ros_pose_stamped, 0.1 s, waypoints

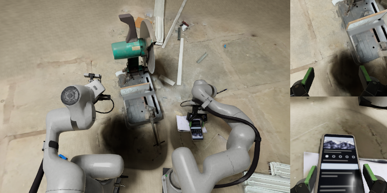R 364 -370 22, -84 -3 -55, -12 98 13, 91. L 348 275 399, 47 0 -88, 2 -100 1, 91. Camera -87 -2 1233, 48 2 -87, 8 -100 2
right_pose: {position: {x: 0.3641, y: -0.3695, z: 0.0216}, orientation: {x: 0.086, y: -0.876, z: -0.029, w: 0.474}}
right_gripper: {position: 0.0908}
left_pose: {position: {x: 0.3477, y: 0.2748, z: 0.3993}, orientation: {x: 0.970, y: 0.012, z: 0.244, w: 0.004}}
left_gripper: {position: 0.0908}

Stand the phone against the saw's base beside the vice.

right_pose: {position: {x: 0.3602, y: -0.3627, z: 0.0187}, orientation: {x: 0.067, y: -0.878, z: -0.003, w: 0.473}}
